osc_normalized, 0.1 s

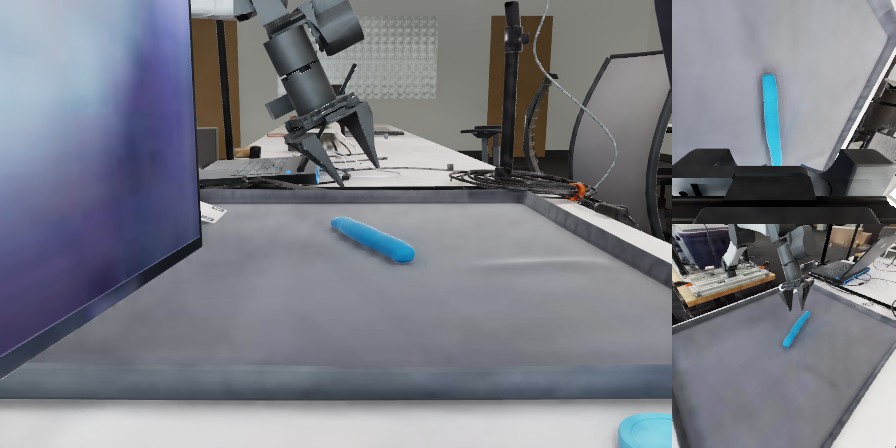R 597 -12 105, 43 7 -90, 86 27 43, 51. Camera 572 -838 193, 0 98 -19, 100 0 0

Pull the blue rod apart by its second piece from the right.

[0.007, 0.000, -0.018, 0.000, 0.000, 0.000, -0.39]
